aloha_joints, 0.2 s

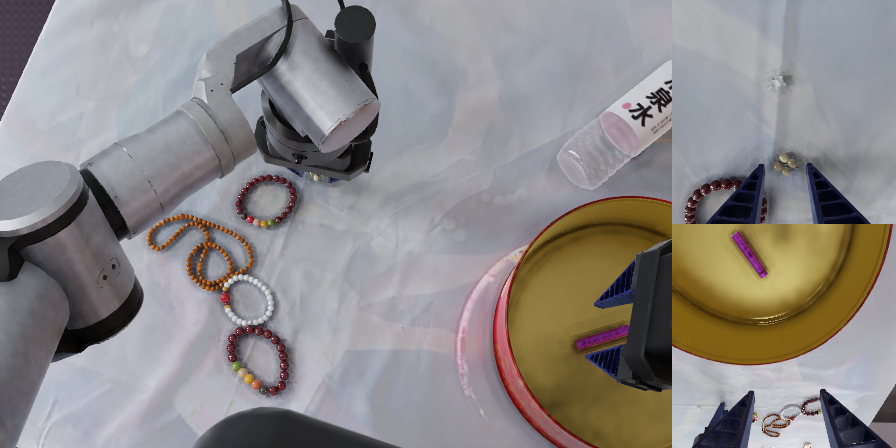R joints -52 -67 34 -106 -93 87 41, 354 -189 193, -2 26 -97, -100 -8 0, 48. L joints -66 22 -46 -48 52 79 51, 480 125 14, 10 1 -99, 9 -100 0, 32. Camera 104 -22 1092, 29 9 -95, 31 -95 0
[-1.148, 0.387, -0.798, -0.832, 0.901, 1.385, 0.891, 0.31, -0.914, -1.168, 0.588, -1.842, -1.615, 1.521, 0.713, 0.46]

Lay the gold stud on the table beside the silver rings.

[-1.147, 0.383, -0.799, -0.820, 0.899, 1.376, 0.898, 0.00, -0.914, -1.168, 0.588, -1.842, -1.615, 1.521, 0.713, 0.47]
